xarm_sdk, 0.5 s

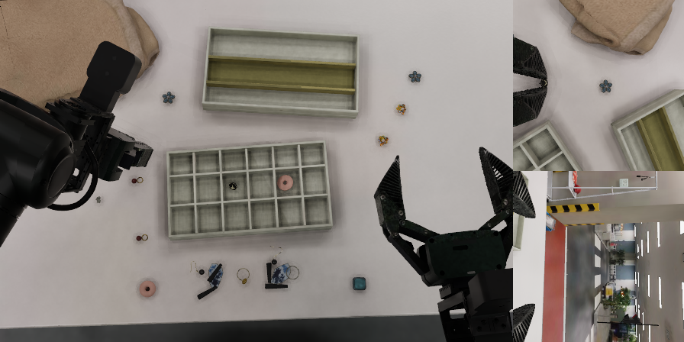R 387 -213 207, 100 7 -5, 7 -100 0, 95. L 454 168 15, 30 -17 -94, -50 -87 0, 12. Camera 157 3 943, 26 -1 -97, -4 -100 0
right.set_servo_cartesian([386.7, -212.6, 206.6, -175.1, -86.9, -1.1])
right.set_gripper_position(850)
left.set_servo_cartesian([453.9, 167.7, 14.7, -179.9, -20.2, -29.8])
left.set_gripper_position(106)

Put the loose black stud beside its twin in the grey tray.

left.set_servo_cartesian([452.8, 166.6, 54.3, -180.0, -20.1, -29.8])
left.set_gripper_position(0)
